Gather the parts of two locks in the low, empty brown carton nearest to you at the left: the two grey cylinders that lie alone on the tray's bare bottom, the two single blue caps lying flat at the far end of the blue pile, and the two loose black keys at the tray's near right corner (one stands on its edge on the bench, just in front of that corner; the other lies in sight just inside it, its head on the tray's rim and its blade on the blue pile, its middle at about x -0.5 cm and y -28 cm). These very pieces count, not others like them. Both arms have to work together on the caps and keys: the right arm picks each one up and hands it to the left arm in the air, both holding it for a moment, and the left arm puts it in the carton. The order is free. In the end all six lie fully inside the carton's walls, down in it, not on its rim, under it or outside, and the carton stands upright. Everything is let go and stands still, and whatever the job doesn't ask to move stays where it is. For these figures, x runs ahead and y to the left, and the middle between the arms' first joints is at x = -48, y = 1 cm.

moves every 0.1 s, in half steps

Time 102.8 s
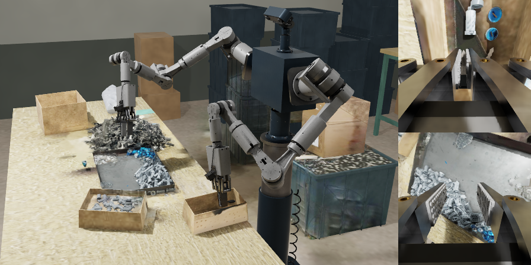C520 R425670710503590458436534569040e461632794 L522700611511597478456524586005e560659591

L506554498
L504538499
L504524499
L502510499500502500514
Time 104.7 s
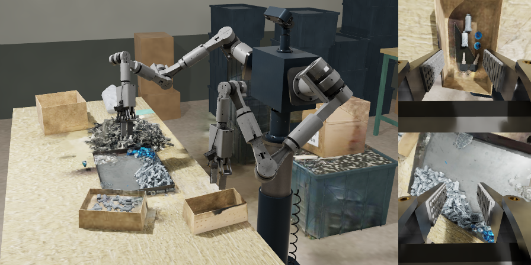C520 R425670710503590458436534569040e461632794 L516678610492599490455505589051e555653589

L481478497510500515500
L495494498
hold
hold
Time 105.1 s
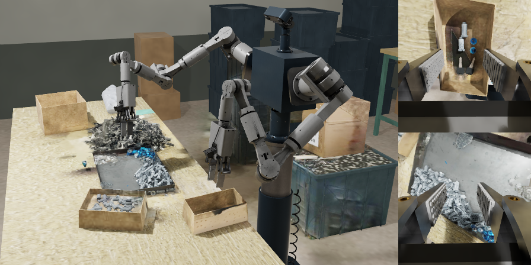C520 R425670710503590458436534569040e461632794 L515676610488599493454500589051e556653587

hold
hold
hold
hold
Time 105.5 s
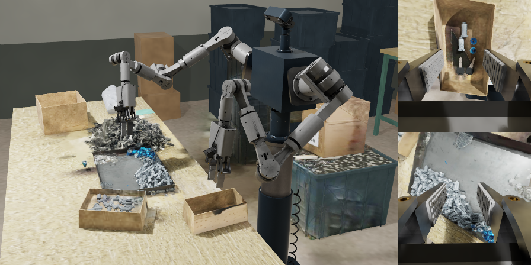C520 R425670710503590458436534569040e461632794 L515676610488599493454500589051e556653587

hold
hold
hold
hold
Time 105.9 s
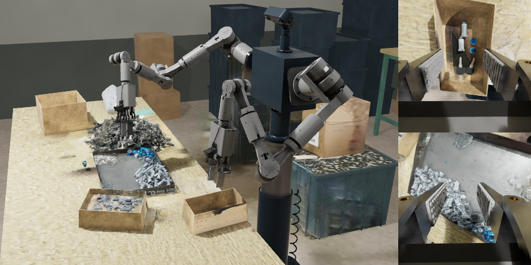C520 R425670710503590458436534569040e461632794 L515676610488599493454500589051e556653587

hold
hold
hold
hold
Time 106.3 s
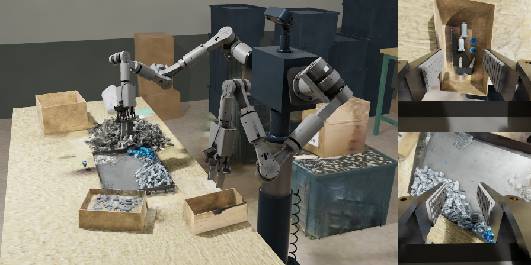C520 R425670710503590458436534569040e461632794 L515676610488599493454500589051e556653587

done
